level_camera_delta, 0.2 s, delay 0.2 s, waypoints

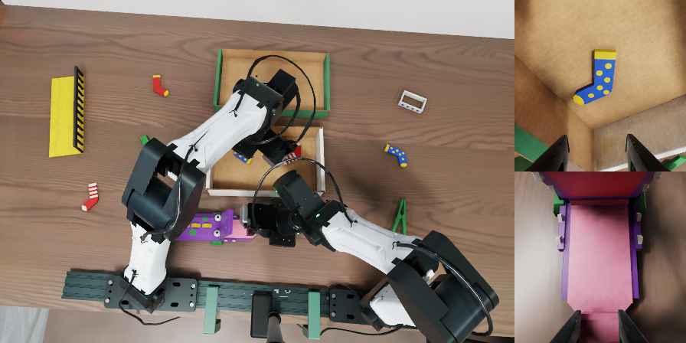R 14 890 152, -61 79 0, 2 2 100, 22. L -23 834 345, -19 98 12, -53 0 -85, 36. Camera 925, 1 95 31, 100 -1 0

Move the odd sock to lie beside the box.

R500502500499502499524 L494498504501494498499
